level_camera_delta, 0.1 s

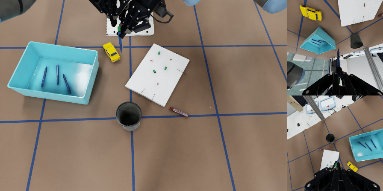R -72 432 441, 12 97 -20, -92 19 34, 0. L -52 486 446, -61 51 -61, 70 0 -71, 10. Camera 802, 4 91 41, 100 -5 0

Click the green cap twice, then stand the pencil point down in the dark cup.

R507499499509508504500 L500500499500500500490
